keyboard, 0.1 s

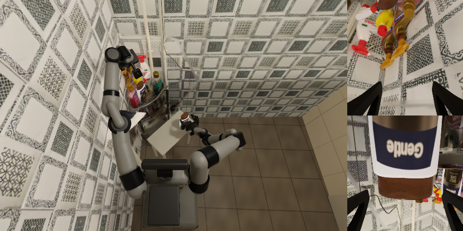R 89 1185 610, -45 27 85, -89 -1 -46, 89. L -261 739 711, -30 86 40, -78 2 -62, 59. Camera 1229, 0 88 47, 100 0 0

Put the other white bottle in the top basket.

R> a3 w4
